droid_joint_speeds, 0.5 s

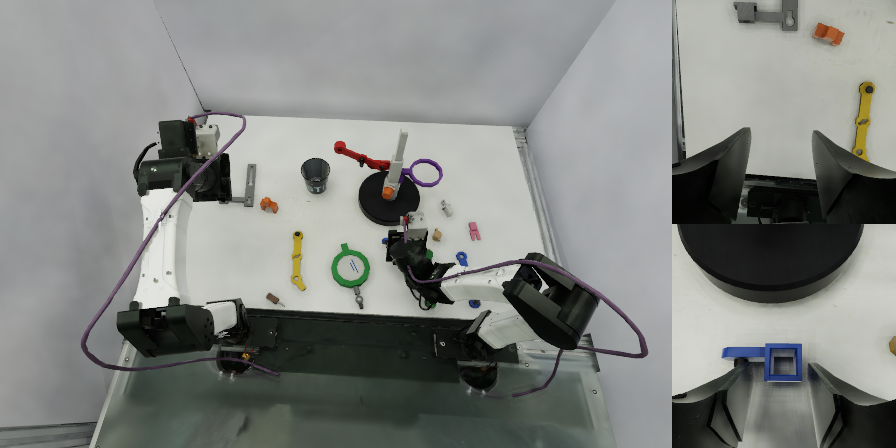R joints 53 84 22 23 40 27, 264 -120 40, 88 9 -47, 10 -99 0, 46. L joints 9 70 79 -65 2 4, 267 347 251, 57 6 -82, 10 -100 0, 50. Camera -159 42 930, 47 3 -88, 6 -100 0

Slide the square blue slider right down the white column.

[0.00, 0.00, 0.00, 0.00, -0.01, -0.01, 0.98, 0.00, 0.00, 0.00, 0.00, 0.00, 0.00, 0.47]
